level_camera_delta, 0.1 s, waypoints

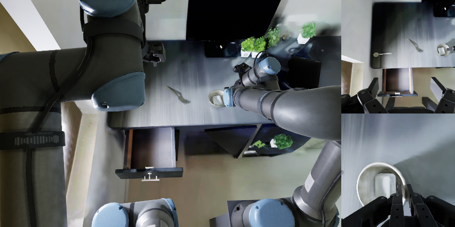R 289 920 619, -33 93 15, 94 31 16, 11. L -91 441 408, -1 91 42, 100 0 3, 87. Camera 1146, -1 87 49, 100 1 0

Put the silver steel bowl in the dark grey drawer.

R498492500499501501489 L500499501500500500500
